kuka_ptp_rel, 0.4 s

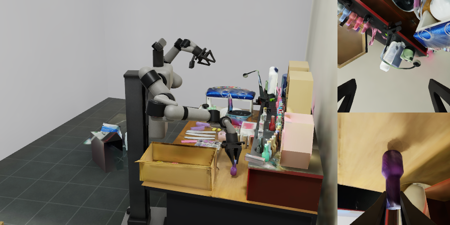R joints 46 103 55 -132 -24 14 -82, 447 -415 82, 15 -47 -87, 95 32 -1, 16. L joints 43 70 127 -142 28 -36 -89, 322 253 409, 79 2 -61, -33 85 -41, 90. Torso joints 640. Base. Camera 308 -1974 890, -10 93 -34, 99 11 0

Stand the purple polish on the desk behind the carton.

R: PTP_REL {A1 -5.17, A2 0.95, A3 -9.96, A4 -0.56, A5 -1.57, A6 2.70, A7 2.65}
R: GRIP(10.0)
L: GRIP(89.3)
SET_base({forward 0.1, left 0.0, turn_left -0.06})
